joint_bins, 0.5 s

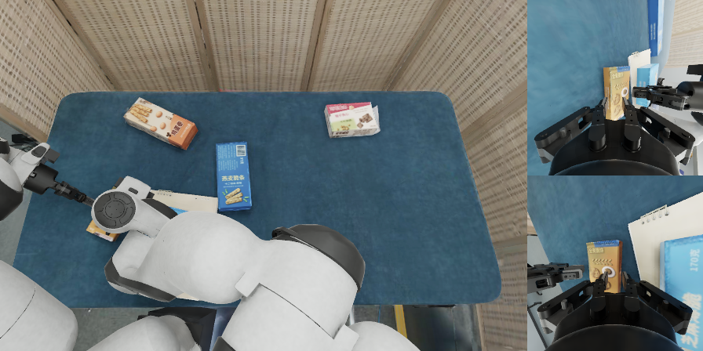R joints 54 47 12 -99 -13 168 43, 303 443 49, 11 40 -91, -23 -88 -41, 30. L joints 42 41 11 -103 -23 94 36, 330 550 48, -20 -74 -64, -16 -62 77, 30. Camera 178 33 873, 35 4 -94, 14 -99 1

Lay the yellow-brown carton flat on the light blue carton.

133 136 124 135 127 128 132 91 128 134 127 129 128 132 130 89
